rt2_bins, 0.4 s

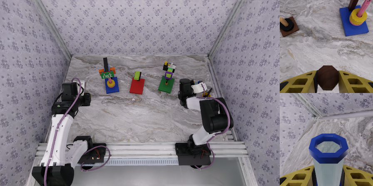R 393 -358 102, 71 -59 -38, -68 -44 -59, 27. L 250 310 199, 64 1 -77, 2 -100 0, 24. Camera -169 -1 957, 50 0 -86, 0 -100 -1

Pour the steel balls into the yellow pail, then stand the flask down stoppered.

0 101 158 141 126 137 167 215 128 128 128 128 128 128 220
